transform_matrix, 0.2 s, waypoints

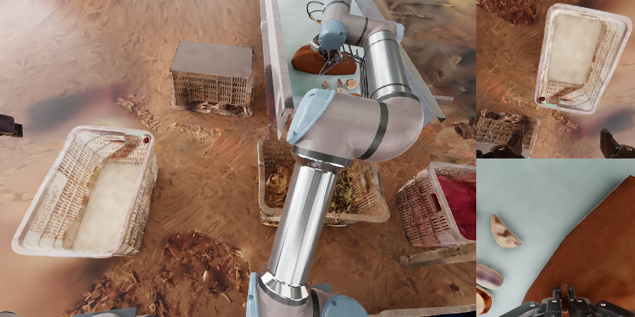R 858 -527 538, 17 -33 -93, 89 46 0, 9. L 373 348 762, 49 0 -87, -3 100 -2, 88. Camera 92 -35 1102, 50 -11 -86, -11 -99 6
right matrix: -0.430 0.887 0.170 0.858 0.822 0.462 -0.332 -0.527 -0.373 -0.003 -0.928 0.538; gripper: 0.009
left matrix: -0.874 -0.027 0.486 0.373 -0.031 1.000 -0.001 0.348 -0.486 -0.016 -0.874 0.762; gripper: 0.088

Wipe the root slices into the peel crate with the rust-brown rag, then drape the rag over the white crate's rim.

right matrix: -0.427 0.890 0.162 0.856 0.826 0.457 -0.332 -0.539 -0.369 -0.008 -0.929 0.540; gripper: 0.000
